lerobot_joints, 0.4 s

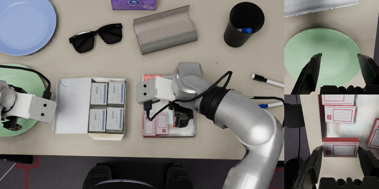R joints -100 -42 99 8 41 48 68, 257 -95 64, -24 -2 -97, 97 4 -24, 53. L joints -97 91 -102 -1 -14 5 -71, 247 272 79, -1 0 -100, -99 17 1, 57. Camera 94 -10 905, 24 1 -97, 3 -100 0
{"right_j1.pos": -100.2, "right_j2.pos": -41.6, "right_j3.pos": 98.7, "right_j4.pos": 8.0, "right_j5.pos": 40.9, "right_j6.pos": 47.7, "right_j7.pos": 68.0, "right_grip.pos": 64, "left_j1.pos": -96.6, "left_j2.pos": 90.8, "left_j3.pos": -102.2, "left_j4.pos": -1.0, "left_j5.pos": -14.4, "left_j6.pos": 5.2, "left_j7.pos": -71.3, "left_grip.pos": 70}

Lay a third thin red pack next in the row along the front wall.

{"right_j1.pos": -97.5, "right_j2.pos": -40.3, "right_j3.pos": 98.5, "right_j4.pos": 8.5, "right_j5.pos": 40.9, "right_j6.pos": 47.3, "right_j7.pos": 65.9, "right_grip.pos": 46, "left_j1.pos": -96.6, "left_j2.pos": 90.8, "left_j3.pos": -102.2, "left_j4.pos": -1.0, "left_j5.pos": -14.4, "left_j6.pos": 5.2, "left_j7.pos": -71.3, "left_grip.pos": 69}
